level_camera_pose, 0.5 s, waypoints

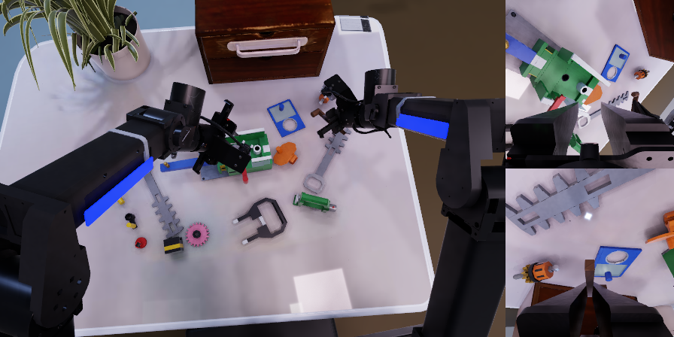R 186 668 357, -39 82 43, -81 -8 -58, 6. L -63 598 264, 47 82 32, 50 -55 67, 30. Camera 759, -2 95 30, 100 2 0
R547667339461582543419492442006 L484650316547582532550445567030

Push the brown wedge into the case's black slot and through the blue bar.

R526650308438579498447457427000 L509644307574560530562422503028
